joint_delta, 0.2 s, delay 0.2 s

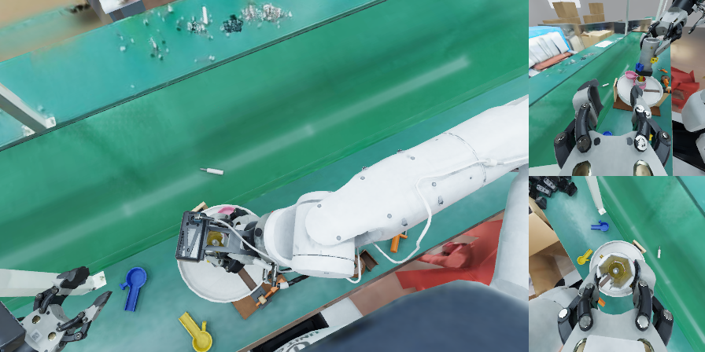R joints 29 -54 -15 -131 19 32 32, 325 55 325, 36 61 -70, 86 -52 -1, 54. L joints -25 12 43 -110 41 -47 33, 346 270 331, 43 -90 -8, -90 -43 0, 50. Camera 216 4 910, 29 -14 -95, -44 -90 0

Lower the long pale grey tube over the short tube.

R489498486498488502488459 L500500500500500500500501
